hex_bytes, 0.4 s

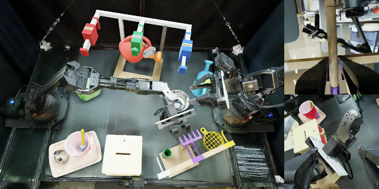R 178 521 266, -86 51 5, 26 33 91, 62. L 169 629 123, 37 24 -90, 93 -3 38, 14. Camera 840, 2 89 45, 100 -2 0

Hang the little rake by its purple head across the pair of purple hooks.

80080080080080080000080E7FE8C6800800800E28
